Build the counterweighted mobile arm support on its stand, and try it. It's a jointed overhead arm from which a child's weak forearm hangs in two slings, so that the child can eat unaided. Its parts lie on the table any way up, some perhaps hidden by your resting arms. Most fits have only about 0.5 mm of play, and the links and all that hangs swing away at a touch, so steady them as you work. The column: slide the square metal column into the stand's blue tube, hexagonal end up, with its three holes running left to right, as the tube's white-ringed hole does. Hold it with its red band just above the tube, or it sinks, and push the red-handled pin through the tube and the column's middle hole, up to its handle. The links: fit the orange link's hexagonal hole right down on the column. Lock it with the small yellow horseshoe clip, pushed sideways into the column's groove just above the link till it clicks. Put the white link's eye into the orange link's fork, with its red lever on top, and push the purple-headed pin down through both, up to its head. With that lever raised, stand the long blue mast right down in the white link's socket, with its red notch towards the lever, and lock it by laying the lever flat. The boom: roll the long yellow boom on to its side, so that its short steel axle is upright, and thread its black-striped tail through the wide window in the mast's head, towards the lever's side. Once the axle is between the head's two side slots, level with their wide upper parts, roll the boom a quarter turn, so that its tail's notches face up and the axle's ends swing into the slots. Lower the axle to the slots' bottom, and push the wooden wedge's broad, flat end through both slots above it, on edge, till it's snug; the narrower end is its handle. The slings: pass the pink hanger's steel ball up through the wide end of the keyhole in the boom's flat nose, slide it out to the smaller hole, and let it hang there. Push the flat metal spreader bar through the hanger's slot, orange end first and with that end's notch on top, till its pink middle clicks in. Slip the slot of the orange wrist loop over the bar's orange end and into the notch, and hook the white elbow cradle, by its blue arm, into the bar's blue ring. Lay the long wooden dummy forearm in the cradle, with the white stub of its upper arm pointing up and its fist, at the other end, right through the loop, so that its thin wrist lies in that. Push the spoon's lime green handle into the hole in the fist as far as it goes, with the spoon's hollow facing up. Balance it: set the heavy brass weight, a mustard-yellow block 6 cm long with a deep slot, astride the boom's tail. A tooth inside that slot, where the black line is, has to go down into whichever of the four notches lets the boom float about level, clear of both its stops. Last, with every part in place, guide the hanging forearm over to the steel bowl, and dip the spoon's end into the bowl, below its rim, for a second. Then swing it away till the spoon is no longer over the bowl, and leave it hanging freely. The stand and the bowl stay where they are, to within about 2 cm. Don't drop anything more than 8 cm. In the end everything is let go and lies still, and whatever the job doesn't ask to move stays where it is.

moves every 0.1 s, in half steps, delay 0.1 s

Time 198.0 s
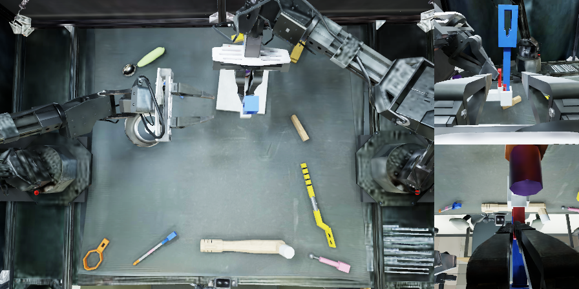C584 R505656287496581441600504499000 L489649281600500498502494600034

R497498499501500502507
hold
hold
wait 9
R500502500499500498528
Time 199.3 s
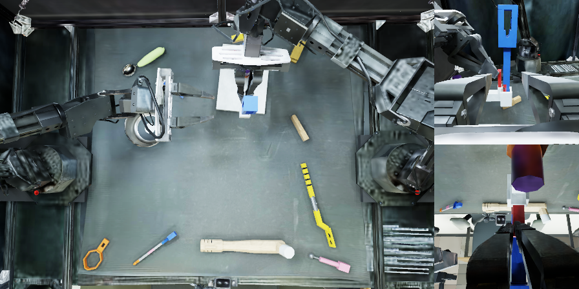C584 R504655287495581441600505499000 L489649281600500498502494600034

R500502500500500500528
R500502500500500500518
hold
hold
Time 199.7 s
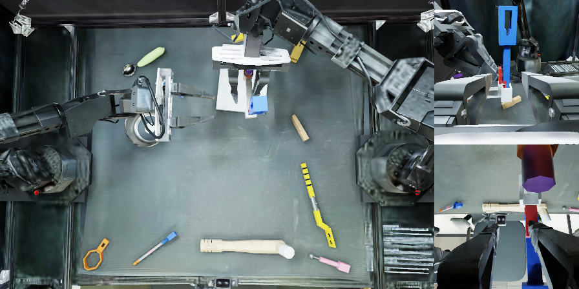C584 R504655287495581442600505498027 L489649281600500498502494600034

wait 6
R502500499
R503500497
R505500491
R506500489
R504500488
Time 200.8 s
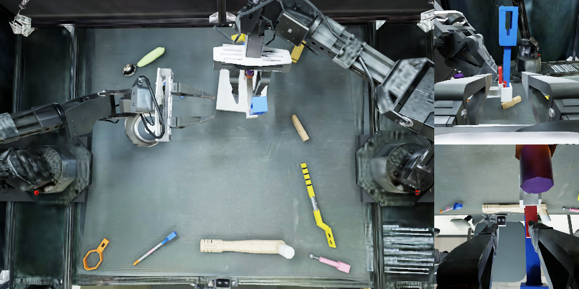C584 R505656287495581442600505498027 L489649281600500498502494600034

R501500487
R499500487
R497500488
R497500488
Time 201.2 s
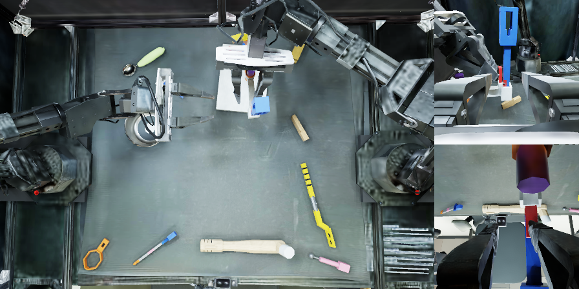C584 R506656287494582442600505497027 L489649281600500498502494600034

R497500488
R497500486
R497498486
R497500486
R497498488
R497500488
R497498488
R497498488
R497500488
R497498488
R496498484496496500500
R494498481496494500500
R495498483496494500500
R493498483496496501500
R492500486
R495500487
R495500487
R496500489
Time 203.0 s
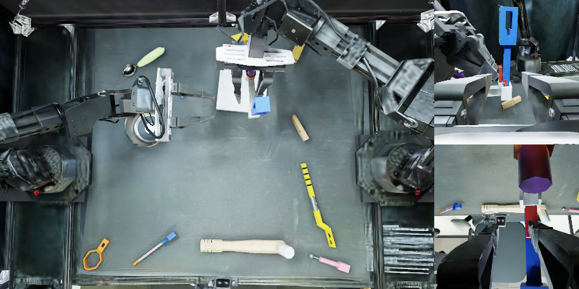C584 R506656287494581442600505497027 L489649281600500498502494600034

R496500489
R496500489
R496500489
R496500489
R496500489
R496500489
R496500489
R496500489
R496500489
R496500489
R496500489
R496500489
R496500489
R496500489
R496500489
R496500489
R497498510499500498500
R499496530
R499498530
R499504535
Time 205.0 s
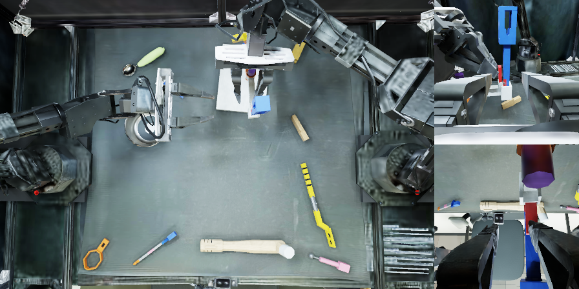C584 R506654287496580441600505500027 L489649281600500498502494600034

R503506540504506500500
R509508539504504500500
R513506538504500500500
R519506527504494499507
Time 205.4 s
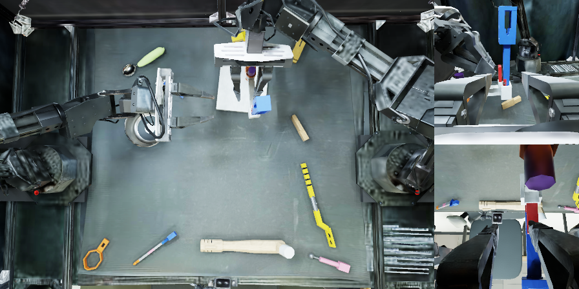C584 R506654288497580441600505501027 L489649281600500498502494600034

R520508518503492497507
R520508512503494497500
R517508510503496497500
R516508507501496497500
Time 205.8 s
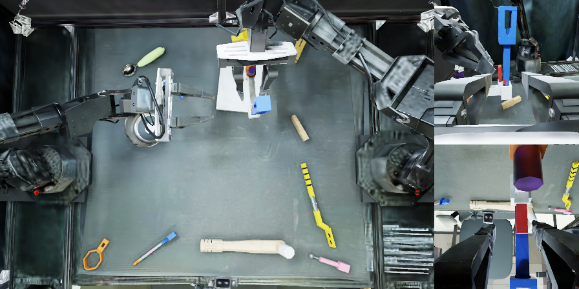C584 R509654288501580441600505507034 L489649281600500498502494600034

R513506506504496500500
R509506505505498502500
R505502502505500502500
R504500505505502502500
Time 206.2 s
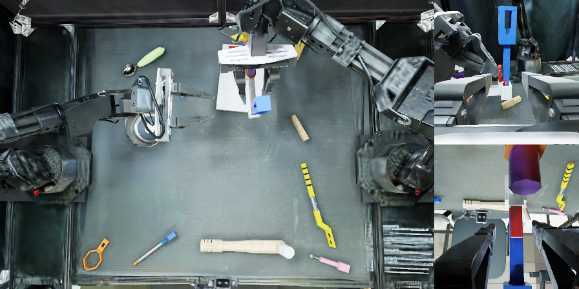C584 R510656287503580440599504511034 L489649281600500498502494600034

R506500509505504502500
R505500513504504500500
R506500515
R504498516
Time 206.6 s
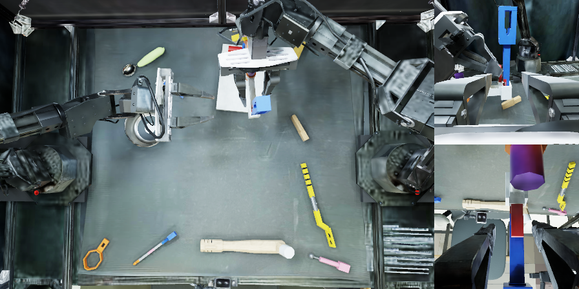C584 R510656285503580441599505511034 L489649281600500498502494600034

R504500516
R504500516
R504500516504502500500
R504500516504504500500
R504500516504504500500
R504498516
R504498516
R504498516
R504498516
R504498516
R504498516
R504500509504502500495
R506500504504502500495
R505498502504502500494
R505500502502502499494
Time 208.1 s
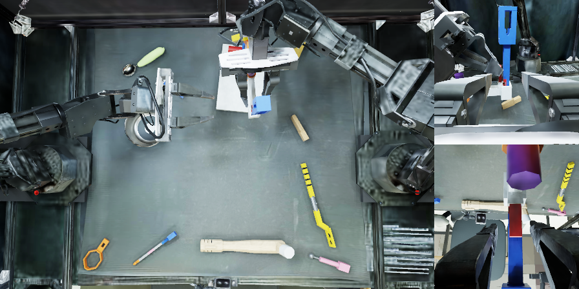C584 R510656285503581441599504511029 L489649281600500498502494600034

R504500505
R503500507
R503500507
R503500507
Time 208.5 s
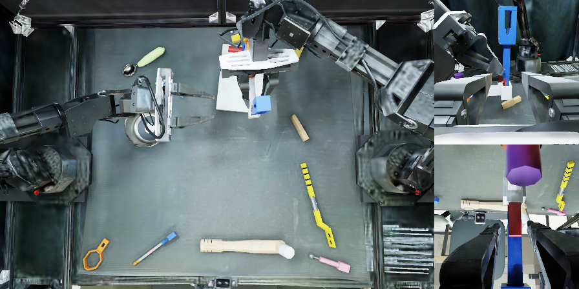C584 R511656285503581441599504511025 L489649281600500498502494600034

R503500507
R503500507
R503498507
R503500507
R503500507
R503500507
R501500508
R501500508
R501500508
R501500508
R501500508503500501495
R501500508503500501495
R502498506502502499494
R500498506503502501494
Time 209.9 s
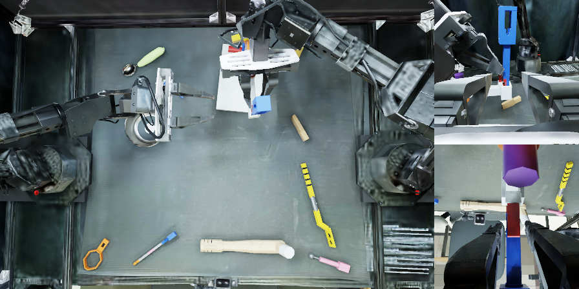C584 R511656285504581442599504511020 L489649281600500498502494600034

R500498506503502501494
R500498506501500502494
R501500504500500500494
R501498504500502500495
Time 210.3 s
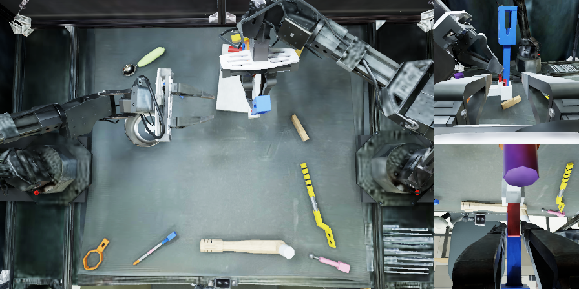C584 R511656285503581442599504511012 L489649281600500498502494600034

R501498504500502500495
R500500504500500500495
R501498504501500502495
R501498504500500500507
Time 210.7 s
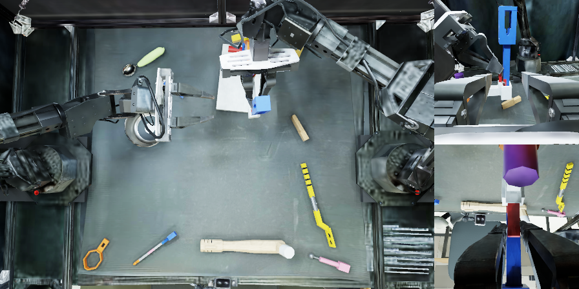C584 R511656285503581442599504511011 L489649281600500498502494600034

R500500504
R500498504
R500500504
R500500504
R500500504
R500498504
R500498504
R500498504
R500500504
R500498504
R500498504
R500500504
R500500504
R500498504
R500498504
R500500504
R500498504
R499502513511502500500
R499506524520500501500
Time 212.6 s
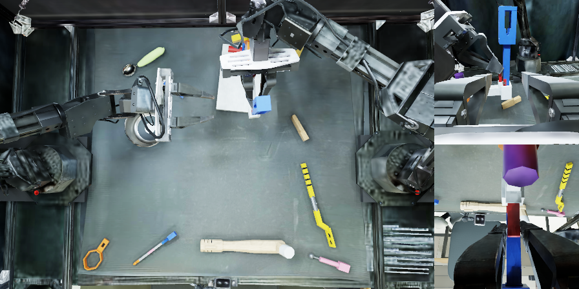C584 R511656285504582442599504512011 L489649281600500498502494600034

R498508529526500500500
R497512536528502500500
R498518539528504500500
R498522538527504498500
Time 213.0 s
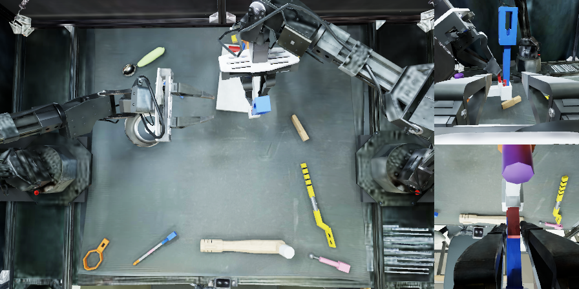C584 R510656287504588453599502513012 L489649281600500498502494600034

R498528533527504498500
R500534526526504496500
R500536517522504496500
R502536510518502497500
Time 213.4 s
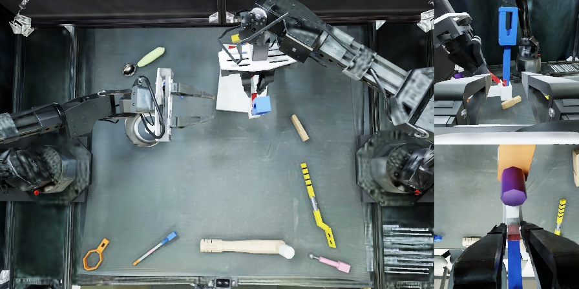C584 R510659291502594467599501511012 L489649281600500498502494600034

R501532502511500496500
R500526496507500497500
R500520494
R499514492
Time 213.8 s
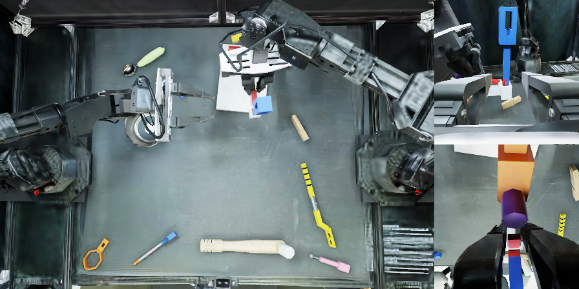C584 R510663293502596474600500509012 L489649281600500498502494600034

R499510492501498497518
R498508490500498496519
R500508494499498498512
R502506499
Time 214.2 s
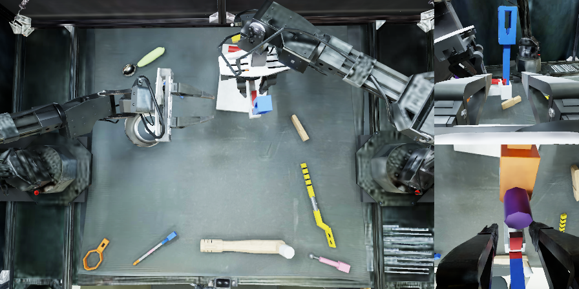C584 R510664292503596474599500510028 L489649281600500498502494600034

R501506502
R501506504
R501506504
R501506504
R501506504
R501504504
R503502503
R503496503
R501488502
R501486502
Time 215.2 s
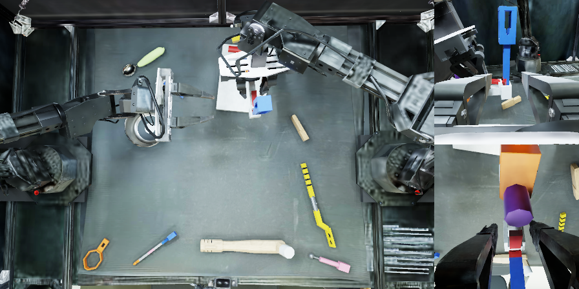C584 R510664292504596473599499510029 L489649281600500498502494600034

R497486503
R497490503
R496492506
R496494506
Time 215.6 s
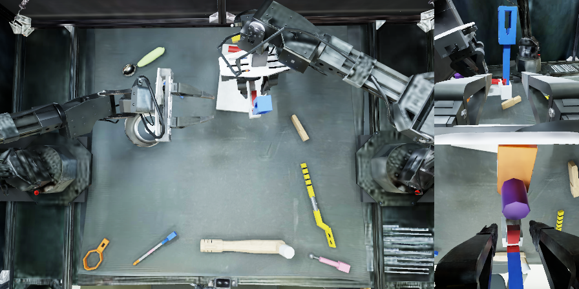C584 R510663291504596473599499511029 L489649281600500498502494600034

R498496505
R497496503
R498496505
R498496505
R498496505
R497496503
R497496503
R497498503
R497498503
R497498503
R497498503
R497498503
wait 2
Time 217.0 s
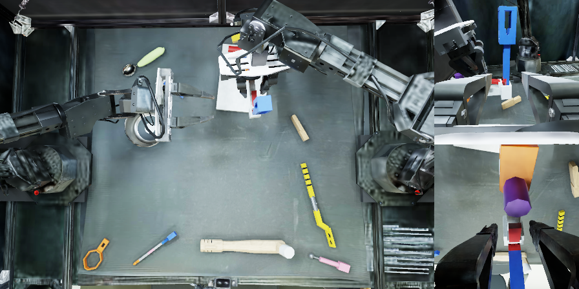C584 R510662292503596473599499511029 L489649281600500498502494600034

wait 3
R501490497
R503478497
R502476499
R502476499
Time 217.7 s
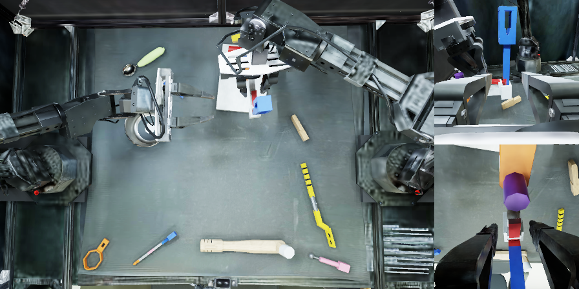C584 R510660292504596473599499510029 L489649281600500498502494600034

R502484499501500502471
R501490497501498502471
R501494497501500502484
R501494497
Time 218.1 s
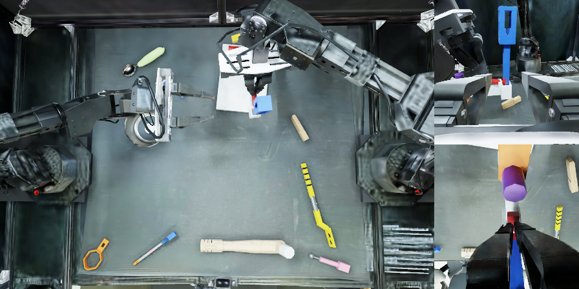C584 R510658292504596473599499510000 L489649281600500498502494600034

R500492500
R501494497
R499498498
R500502500
R502510499
R502516499
R504522499
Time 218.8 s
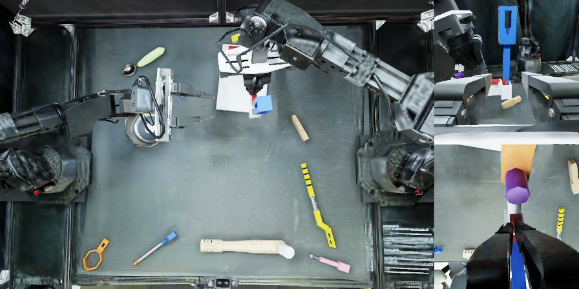C584 R510659292503596474600500510000 L489649281600500498502494600034

R504524499
R504524499
R504526500
R507526502
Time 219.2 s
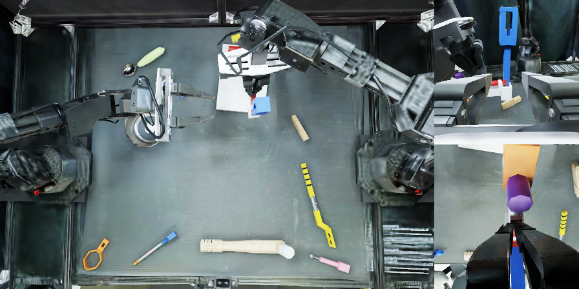C584 R509661292501597474600501510000 L489649281600500498502494600034

R507526502
R507526502
R509524501500498494500
R509514501498498494500
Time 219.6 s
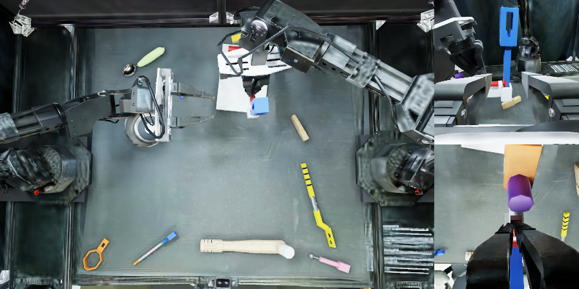C584 R509661292500597474600503510000 L489649281600500498502494600034

R509506501498498494500
R510492498498498494500
R507478497
R504474499
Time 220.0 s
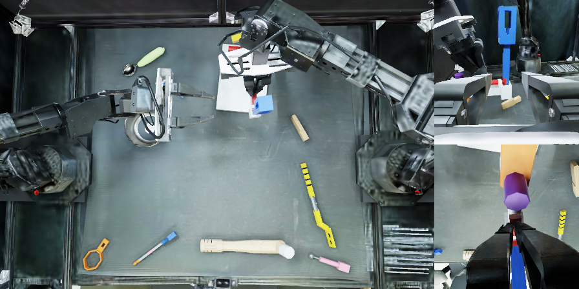C584 R510660292502597474599501510000 L489649281600500498502494600034

R502478499
R500488500499500498525
R500496500499500498525
R500500500500500500518
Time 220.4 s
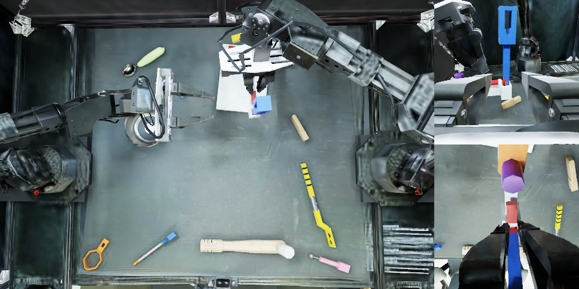C584 R510656292503596474599500511014 L489649281600500498502494600034

R500504500
R500504500
R500504500
R500504500
R500504500
R500504500
R500504500
R502504499
R502504499
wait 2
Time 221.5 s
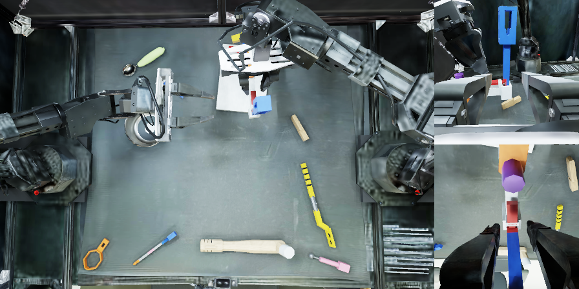C584 R510656292502597474599500511024 L489649281600500498502494600034

hold
R520486513509488505515
R540466529518478512515
R534462527516484513509
R542454531519482516500
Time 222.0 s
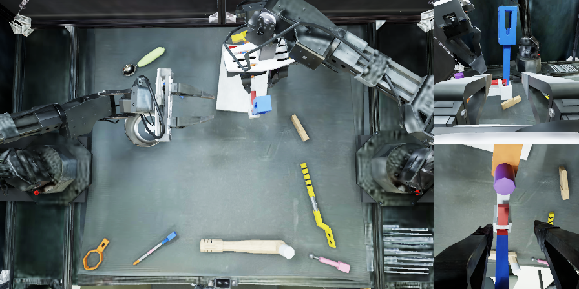C584 R514654294501598478598503519038 L489649281600500498502494600034

R551454531524476516500
R540460525519482514500
R544460525520482512500
R552458529524476512500
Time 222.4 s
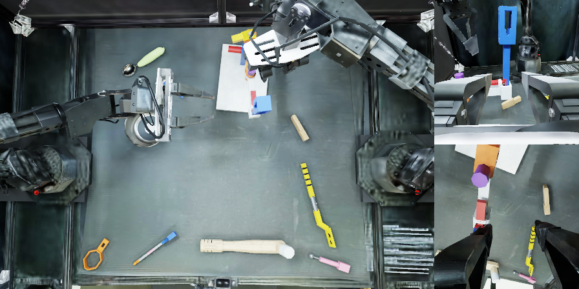C584 R521648298495599489594508532039 L489649281600500498502494600034

R543464522519482510500
R548462524523482508500
R555462525526476507500
R542468520520482507500
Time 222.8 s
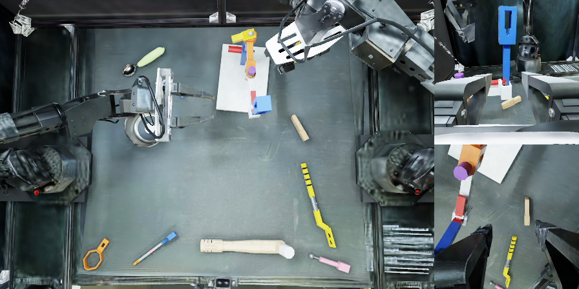C584 R529643302491600500588508546039 L489649281600500498502494600034

R533472508519480503500
R531474496520472501500
R512470470516464498500 L504500500
R489474446512460493500 L509500501
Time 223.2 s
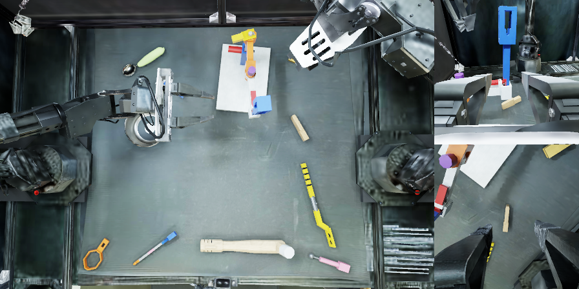C584 R536638303488599510580504559039 L489649281600499498502494600034

R472480425507458491500 L523500497500494500500
R466480421506456489500 L536500494502490499500
R473478442504468494500 L534500489502494499500
R476480440504470494500 L538500487503492501500
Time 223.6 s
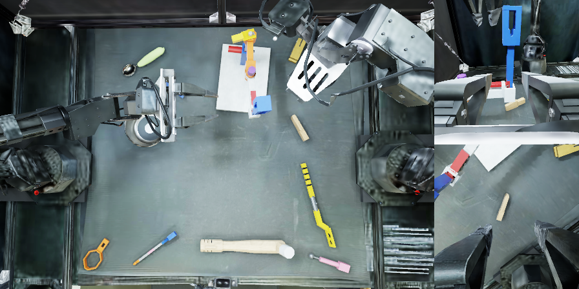C584 R533636291492599511563497577039 L492649281600499502498494600034

R475482437506466493500 L545498493503488501500
R478486444506472493500 L541498488503490501500
R479484437504470494500 L536500488501492502500
R481482435505466491500 L533500491500492500500
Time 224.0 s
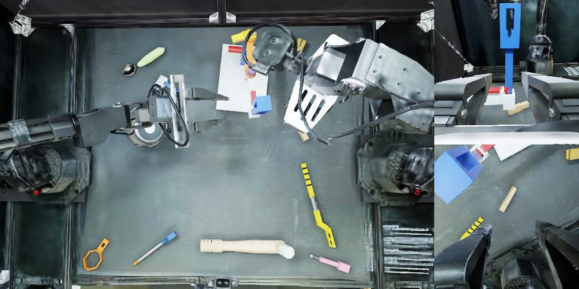C584 R531633281494599512549492587039 L498649280600500509491493599034

R482486445503470492500 L527500492
R484486438505468491500 L520500490
R488484432505466491500 L512498493
R490488442506472493500 L510496494
